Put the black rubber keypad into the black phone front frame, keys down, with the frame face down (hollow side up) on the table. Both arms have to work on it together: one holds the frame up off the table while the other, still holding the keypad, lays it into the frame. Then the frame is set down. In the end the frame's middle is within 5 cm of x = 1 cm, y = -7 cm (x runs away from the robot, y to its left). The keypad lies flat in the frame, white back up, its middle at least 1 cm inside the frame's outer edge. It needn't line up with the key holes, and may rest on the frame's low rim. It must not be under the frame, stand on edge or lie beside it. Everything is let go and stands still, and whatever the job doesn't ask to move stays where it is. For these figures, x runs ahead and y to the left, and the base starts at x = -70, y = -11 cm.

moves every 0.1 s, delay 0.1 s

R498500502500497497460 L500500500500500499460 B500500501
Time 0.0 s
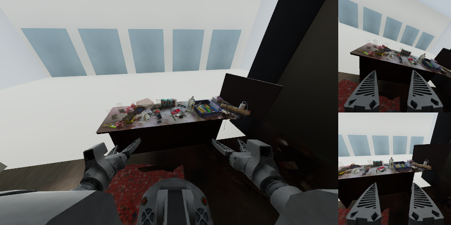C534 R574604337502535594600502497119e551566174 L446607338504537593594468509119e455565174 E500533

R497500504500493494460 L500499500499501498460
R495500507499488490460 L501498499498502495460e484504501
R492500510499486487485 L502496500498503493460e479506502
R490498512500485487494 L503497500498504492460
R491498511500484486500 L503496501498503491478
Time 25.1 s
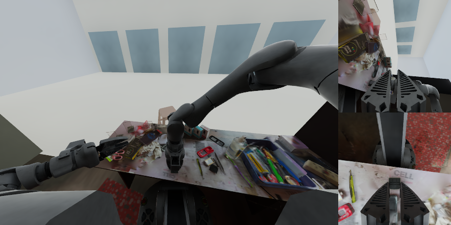C533 R505648327500600501400500503037e580518324 L447596332576518562513402512022e387548206 E500533

R499463498499502500500 Le497493502
R499464500499503500500 Le497492502
R499465500498509501500e512487495
R499465499497515501500e513489495
R501467502497519501500 L512502501
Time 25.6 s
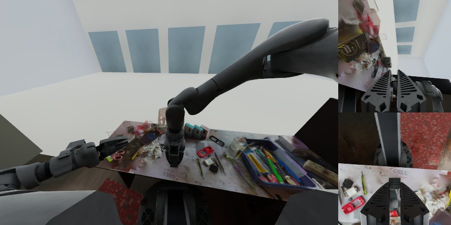C533 R505631326500600498401500516037e584511322 L447595332576518562513402512022e386547207 E500533

R502468504497519501500 L524504502500502500500
R503472506498516501500 L531505502
R504477508498513501500 L534504504501503500500
R504479508498512501500 L535503504501503500500
R505481511498513501500e507486494 L535504505501503501500
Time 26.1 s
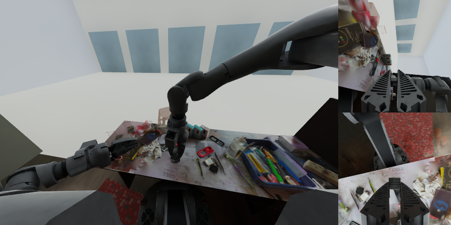C533 R507619329498600494409500542037e589506319 L462598332579518559513402512022e386549209 E500533

R506483513498513501500e507486493 L536504504500503500500
R507485516499513501500 L535504504500503500500
R509488516499513501500 L535503505501503500500
R510490516498513501500 L535503506501503500500
R510491516498513502500 L534503506501503501500
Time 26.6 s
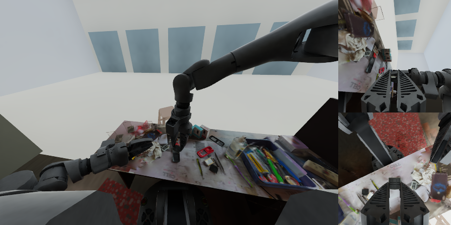C533 R510612335495600492419500559037e593502317 L479601334582518555513402512022e385553215 E500533

R511494516498513502500 L534503508501503501500
R511496517498513502500e508495494 L534503510501503500500
R511496517498513502500e506495495 L533503512502503500500
R508494518499512502500 L531502514502502501500
R508496515499511502500 L526501515502502501500
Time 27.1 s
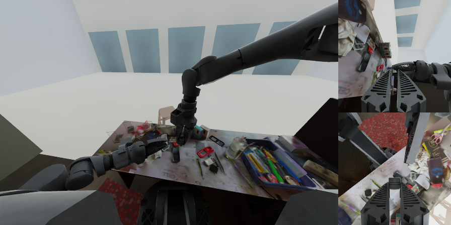C533 R516610344490599491434500575037e597502314 L497605337585518550514402511022e385560226 E500533

R507497512499509501500 L521500514
R506498509498508501500 L515500513
R504499506498506501500 L511500511501500500500
R504500504499505501500 L509500509
R503500503499504501500 L507501508
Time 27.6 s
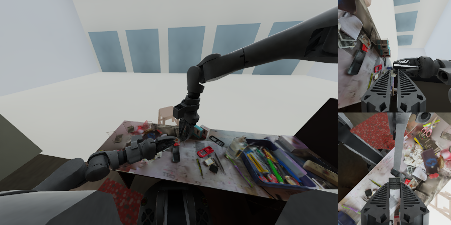C533 R520609350487599492445500583037e600502313 L508606342586518548515402510022e386566235 E500533

R502499503499503501500e500495499 L505501507
R502499502499503501500e499494499 L504501506
R500497503 L503501505
R500498503499502501500 L503502505
R500498502 L503502505
